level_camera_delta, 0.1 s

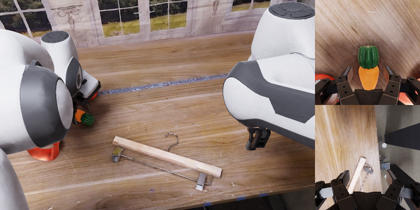R 212 606 411, 1 100 -2, 5 -2 -100, 70. L -262 830 637, 0 100 1, -46 0 -89, 60. Camera 860, 0 78 63, 100 0 0

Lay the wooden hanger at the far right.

R465529516500509501501 L501475497499500500499
